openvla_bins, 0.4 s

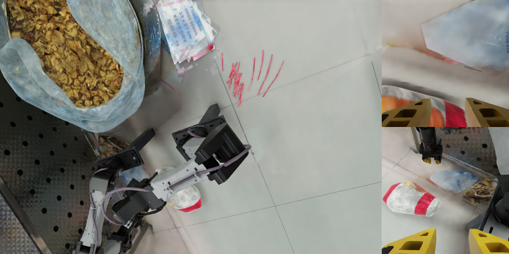R -193 248 958, -33 31 89, -80 -60 -8, 26. L -277 426 1441, 21 -40 89, -71 -69 -14, 28. Camera 1303, -23 32 -92

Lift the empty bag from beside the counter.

140 153 144 122 128 100 69 141 136 162 120 133 124 77
